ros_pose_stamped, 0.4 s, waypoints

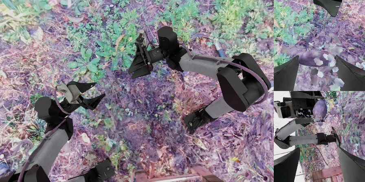R 322 -73 336, 15 98 -15, -12 -14 -98, 69. L 328 89 312, 19 -98 -9, -97 -20 12, 65. Camera 145 -12 940, 16 -7 -99, -46 -89 -1
right_pose: {position: {x: 0.3216, y: -0.0731, z: 0.3359}, orientation: {x: -0.754, y: 0.093, z: -0.018, w: 0.651}}
right_gripper: {position: 0.0692}
left_pose: {position: {x: 0.3283, y: 0.0893, z: 0.3120}, orientation: {x: 0.597, y: -0.435, z: 0.491, w: 0.462}}
left_gripper: {position: 0.0649}

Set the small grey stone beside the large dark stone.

right_pose: {position: {x: 0.3128, y: -0.1143, z: 0.3529}, orientation: {x: -0.850, y: -0.051, z: -0.184, w: 0.492}}
right_gripper: {position: 0.0695}
left_pose: {position: {x: 0.3126, y: 0.1893, z: 0.3125}, orientation: {x: 0.654, y: -0.463, z: 0.445, w: 0.400}}
left_gripper: {position: 0.0238}
